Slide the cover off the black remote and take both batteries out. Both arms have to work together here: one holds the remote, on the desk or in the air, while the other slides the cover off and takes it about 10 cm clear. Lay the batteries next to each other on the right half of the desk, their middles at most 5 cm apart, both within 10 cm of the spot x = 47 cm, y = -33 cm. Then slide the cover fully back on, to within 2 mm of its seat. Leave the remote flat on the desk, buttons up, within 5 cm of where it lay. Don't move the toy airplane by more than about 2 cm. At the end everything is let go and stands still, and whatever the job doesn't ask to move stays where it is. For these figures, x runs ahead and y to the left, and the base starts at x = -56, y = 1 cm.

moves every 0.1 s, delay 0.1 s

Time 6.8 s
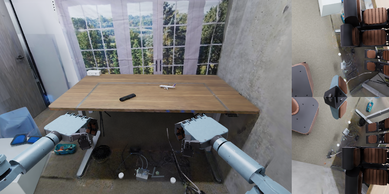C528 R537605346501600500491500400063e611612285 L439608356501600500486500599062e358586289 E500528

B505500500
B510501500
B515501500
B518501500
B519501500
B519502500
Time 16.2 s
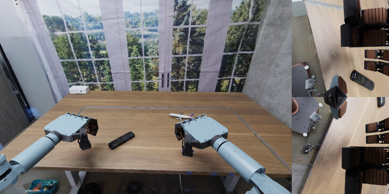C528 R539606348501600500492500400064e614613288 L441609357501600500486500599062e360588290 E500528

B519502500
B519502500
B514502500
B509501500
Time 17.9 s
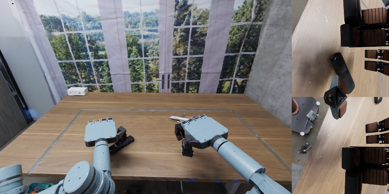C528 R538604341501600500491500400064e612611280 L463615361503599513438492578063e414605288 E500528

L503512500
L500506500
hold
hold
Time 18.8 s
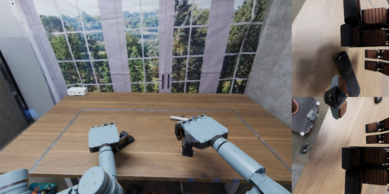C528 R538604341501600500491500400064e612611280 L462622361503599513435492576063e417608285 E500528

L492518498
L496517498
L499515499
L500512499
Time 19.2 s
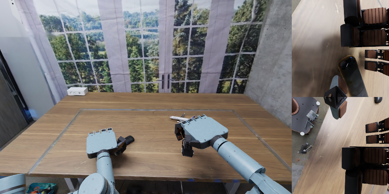C528 R538604341501600500491500400064e612611280 L460628360503599513435492575063e415610284 E500528

L500506499500500500492
L500503499500500500492
L499502500500500500472
L499501500500500500476
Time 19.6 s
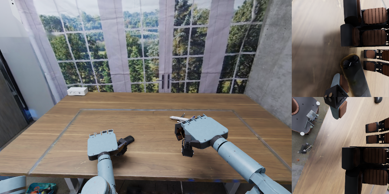C528 R538604341501600500491500400064e612611280 L461629360504599514435492576048e415611283 E500528

L500501500500500500471
L500501500499500500474
L500498500499500500474
L500495500500500500474
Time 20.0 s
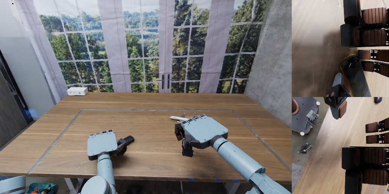C528 R538604341501600500491500400064e612611280 L461629360504599513435492576039e414611283 E500528

L503492499501504500490
L505490499500508500490
L509493498500514500490
L513496497501519499490
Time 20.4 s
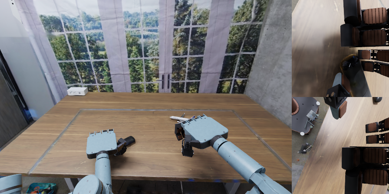C528 R538604341501600500491500400064e612611280 L462627359504599512442493581039e410610284 E500528

R493503502501501500500 L513498495501521500490
R485506504502501500500 L514499495500522500490
R469511509504502500500 L514499496500522500490
R457515512506503501500 L513499497501522500490
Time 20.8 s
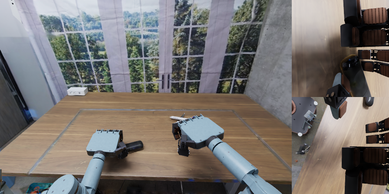C528 R533605343500600503489503401064e607611281 L469627357508599510471493595039e395608287 E500528

R450518513506503500500 L511501497501520500490
R447519514506503500500 L509504497500517501490
R448519514507503500500 L506507499500511501490
R452519513507503499500 L502510500500505500490
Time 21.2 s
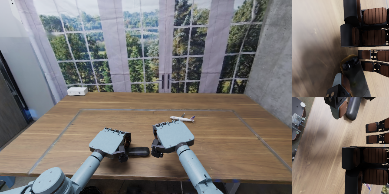C528 R512613349498599512484511402064e591612281 L475628355511599508499493600039e384603289 E500528

R465519509505502499500 L501510500
R477520506503501499500 L500507500
R490516503 L500503500
R498511501 L499502500
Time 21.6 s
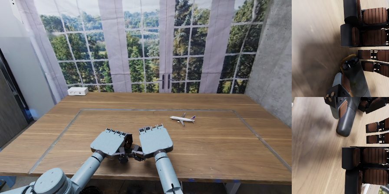C528 R499621354499598518481518403064e579610280 L476629356512599508502492600039e383603288 E500528

R500505500 L499502499
hold
hold
hold
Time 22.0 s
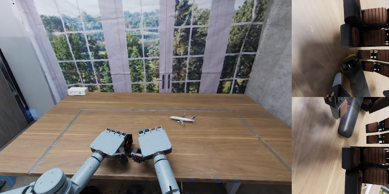C528 R499622353499598518481518403064e578611279 L476629356512599508502492600039e383603288 E500528

R499504500500500500496
R499507501499500500500
R499511502498501500492
R499514502499501500495
R500512501
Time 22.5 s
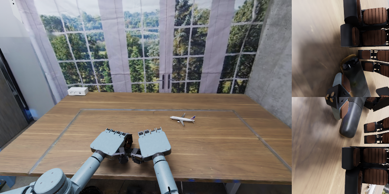C528 R498626354499599517481517403054e578611279 L476629356512599508502492600039e383603288 E500528

R500509500
R500505500500500500493
R501502500500500500493
R500501500500500500482
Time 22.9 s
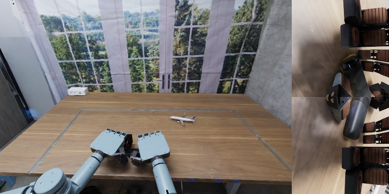C528 R498629354499599517481517403048e577611278 L476629356512599508502492600039e383603288 E500528

R500501500500500499486
hold
R500501500
R503501500
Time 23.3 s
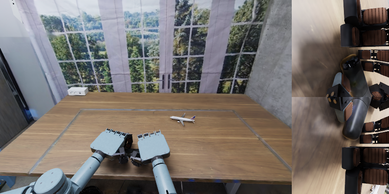C528 R498629354499598517481517403037e578611278 L476629356512599508502492600039e383603288 E500528

R506501500
R509501500
R511501500
R515501501
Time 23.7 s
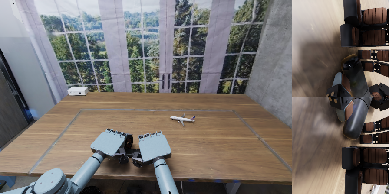C528 R499629353498598517482517403038e580612278 L476630355513599508503492600039e383603288 E500528

R517501501
R523501501
R527500500
R532500501
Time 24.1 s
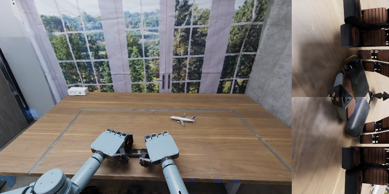C528 R507629353499598517482517403038e588614278 L476630355513599508503492600039e383603288 E500528

R535500501
R539500501500499500500
R541500501
R545500502499499500500
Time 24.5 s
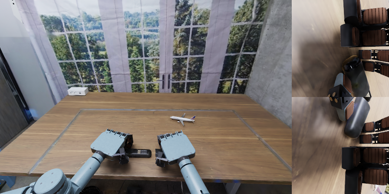C528 R522629353499599517482517403037e603615277 L476630355512599508502492600039e383603288 E500528

R546501503499498500500
R541502503
R536503502501499499500
R523503501
